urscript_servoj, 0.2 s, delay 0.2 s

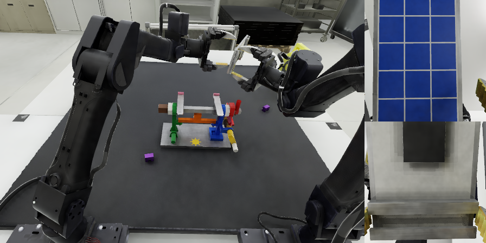R joints 1 102 42 69 -49 98, 434 -136 271, 64 76 11, 7 8 -99, 78. L joints -21 134 108 15 61 -77, 492 -111 280, 8 -99 -8, -7 -9 99, 87. Camera -155 38 522, 76 -1 -65, 2 -100 4
servoj([0.0182, 1.7735, 0.7348, 1.2011, -0.8584, 1.7055]) # right
rq_move(29) # right
servoj([-0.3664, 2.3303, 1.8927, 0.2554, 1.0703, -1.3453]) # left
rq_move(3) # left

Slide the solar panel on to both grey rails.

servoj([0.0182, 1.7751, 0.7349, 1.2011, -0.8580, 1.7029]) # right
rq_move(145) # right
servoj([-0.3822, 2.3603, 1.9401, 0.2233, 1.0536, -1.3319]) # left
rq_move(0) # left
